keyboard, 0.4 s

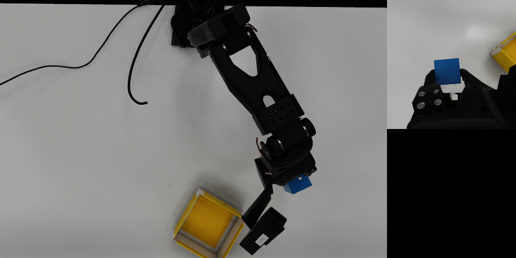R 164 521 -69, 24 86 -44, -94 9 -34, 34. Camera 627, 1 100 2, 100 -1 0

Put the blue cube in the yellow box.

> a41 r3 s39 k4 e5 j1 x5
